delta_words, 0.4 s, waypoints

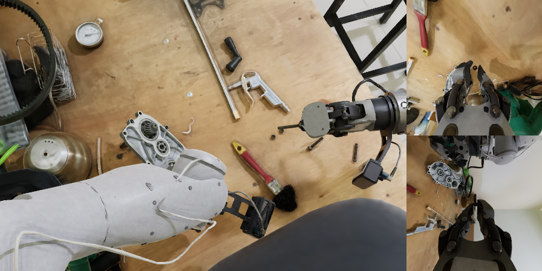R 176 795 233, -99 0 -14, 0 -100 0, 8. L 7 929 96, 10 99 -2, -37 1 -93, 10. Camera 1017, 0 97 26, 100 0 0

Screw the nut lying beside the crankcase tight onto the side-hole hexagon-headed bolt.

R close 8 L right 11 up 70 away 87 tipnear 3 ccw 7 tipright 25 close 10
